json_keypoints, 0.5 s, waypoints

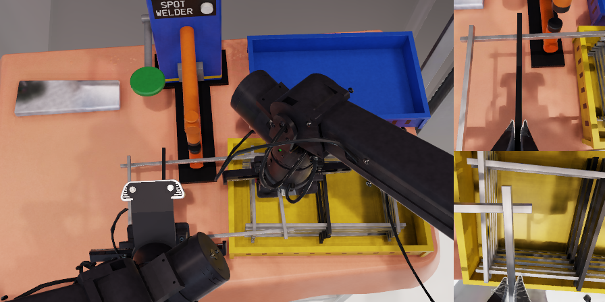R 269 -106 120, 0 2 -100, 1 -100 -2, 5. L 228 64 131, 69 -3 -72, -3 -100 0, 5. Camera 1 -3 868, 41 -4 -91, -8 -100 1
{"right": {"points": [269.4, -107.9, 239.6, 268.8, -93.6, 119.8, 269.0, -118.2, 119.4]}, "left": {"points": [144.8, 67.2, 217.6, 227.6, 51.7, 131.1, 228.4, 76.5, 131.0]}}

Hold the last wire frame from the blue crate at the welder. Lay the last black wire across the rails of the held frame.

{"right": {"points": [271.5, -96.8, 239.8, 270.7, -85.4, 119.9, 270.5, -105.4, 119.7]}, "left": {"points": [142.5, 63.8, 217.3, 227.2, 52.2, 132.4, 227.3, 72.2, 132.2]}}
